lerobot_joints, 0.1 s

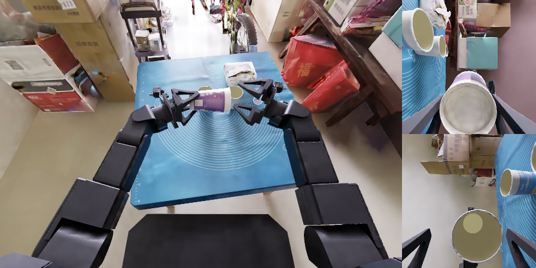R joints -13 7 3 -80 -97 -1 59, 595 -91 174, 50 87 -1, 2 -2 -100, 99. L joints 13 -11 -16 79 103 1 -47, 586 44 160, 49 -87 -2, 1 -2 100, 61. Torso joints 198. Base. Camera 219 25 588, 50 0 -86, 0 -100 0
{"right_j1.pos": -13.1, "right_j2.pos": 7.4, "right_j3.pos": 2.8, "right_j4.pos": -79.5, "right_j5.pos": -96.8, "right_j6.pos": -1.4, "right_j7.pos": 58.7, "right_grip.pos": 99, "left_j1.pos": 13.2, "left_j2.pos": -10.5, "left_j3.pos": -15.9, "left_j4.pos": 79.4, "left_j5.pos": 102.6, "left_j6.pos": 0.5, "left_j7.pos": -47.2, "left_grip.pos": 61, "t1.pos": 197.9, "forward.pos": 0.0, "left.pos": 0.0, "turn_left.pos": 0.0}

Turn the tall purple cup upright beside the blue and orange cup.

{"right_j1.pos": -13.1, "right_j2.pos": 7.3, "right_j3.pos": 2.8, "right_j4.pos": -79.5, "right_j5.pos": -96.8, "right_j6.pos": -1.4, "right_j7.pos": 58.7, "right_grip.pos": 100, "left_j1.pos": 13.6, "left_j2.pos": -10.5, "left_j3.pos": -15.9, "left_j4.pos": 79.4, "left_j5.pos": 102.7, "left_j6.pos": 0.5, "left_j7.pos": -47.2, "left_grip.pos": 59, "t1.pos": 197.9, "forward.pos": 0.0, "left.pos": 0.0, "turn_left.pos": 0.0}
